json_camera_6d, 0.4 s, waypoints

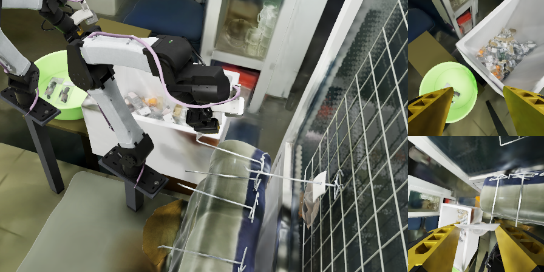R 31 -52 933, 46 30 83, -11 95 -29, 55. L -428 -346 1356, 42 33 85, 52 67 -52, 80. Camera 1300, 12 -64 -76
{"right": {"position": [0.031, -0.052, 0.933], "rotation": [0.881, -0.041, -0.472, -0.109, 0.952, -0.286], "gripper": 0.055}, "left": {"position": [-0.428, -0.346, 1.356], "rotation": [0.744, -0.659, -0.110, 0.521, 0.675, -0.523], "gripper": 0.080}}

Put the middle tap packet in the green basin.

{"right": {"position": [-0.043, -0.136, 1.081], "rotation": [0.969, 0.246, -0.023, -0.242, 0.930, -0.278], "gripper": 0.050}, "left": {"position": [-0.349, -0.308, 1.294], "rotation": [0.790, -0.512, -0.337, 0.216, 0.747, -0.629], "gripper": 0.080}}
